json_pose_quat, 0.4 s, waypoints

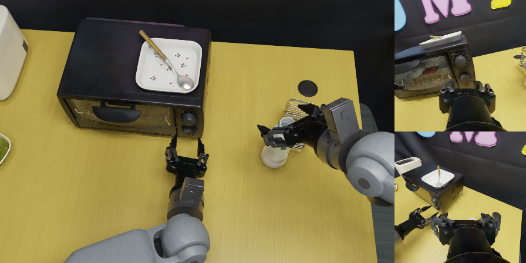R 525 -164 242, 64 39 -67, 54 -84 2, 100. L 531 33 86, 93 7 -36, -1 -97 -23, 58. Camera 94 -28 995, 45 4 -89, 8 -100 0
{"right": {"position": [0.525, -0.164, 0.242], "rotation": [0.107, -0.875, -0.259, -0.395], "gripper": 0.100}, "left": {"position": [0.531, 0.033, 0.086], "rotation": [0.090, -0.823, 0.070, -0.557], "gripper": 0.058}}

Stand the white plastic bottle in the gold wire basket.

{"right": {"position": [0.480, -0.227, 0.208], "rotation": [0.109, -0.875, -0.236, -0.408], "gripper": 0.102}, "left": {"position": [0.467, 0.077, 0.116], "rotation": [-0.050, -0.822, 0.121, -0.554], "gripper": 0.079}}
